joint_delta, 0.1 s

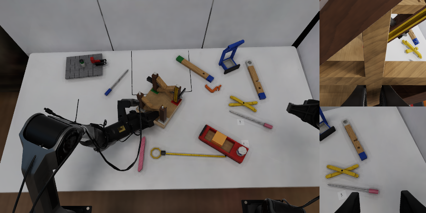R joints -16 49 -55 -2 54 3, 242 -380 319, 65 -23 -72, -31 -95 2, 36. L joints -24 119 -38 34 -59 -54, 344 31 73, 52 -78 -35, -40 -58 71, 12. Camera 1 4 861, 43 1 -90, -3 -100 -2

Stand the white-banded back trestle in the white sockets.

R520542496499509512541 L501507500502505498515
